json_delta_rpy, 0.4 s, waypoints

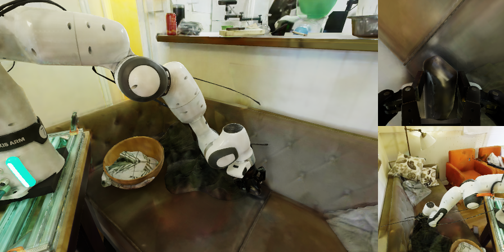R 724 -35 36, 34 -8 -94, -91 23 -35, 50. Camera 272 -497 687, 28 83 -49, 94 -34 -3

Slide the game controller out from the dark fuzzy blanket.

{"arm": {"position": {"x": -16.6, "y": -34.2, "z": 4.2}, "rotation": {"roll": -0.3, "pitch": 0.8, "yaw": -0.2}}}
